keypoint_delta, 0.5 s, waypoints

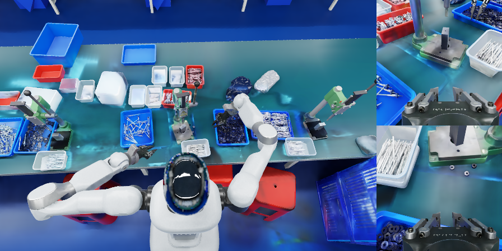R 208 1348 713, -52 84 -15, -27 0 96, 21. L -188 1270 509, 51 67 54, 73 0 -69, 27. Camera 1407, 2 88 47, 100 -2 0

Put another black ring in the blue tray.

R383533478478489505484488516 L500500500503500497497500503
